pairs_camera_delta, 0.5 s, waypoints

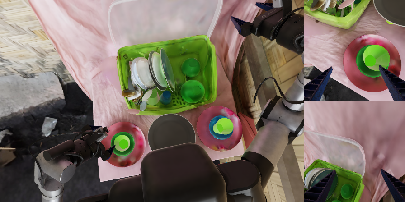R 312 -301 663, -47 -66 59, 86 -50 13, 103. L -202 161 901, 45 -20 87, 62 77 -14, 103. Camera 1076, 0 -25 -97

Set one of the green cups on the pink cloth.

R: position x=+0 y=+0 z=+0 rotation rx=-0.2 ry=+0.0 rz=+0.0 | L: position x=+18 y=+49 z=-7 rotation rx=-4.5 ry=+0.9 rz=+15.9
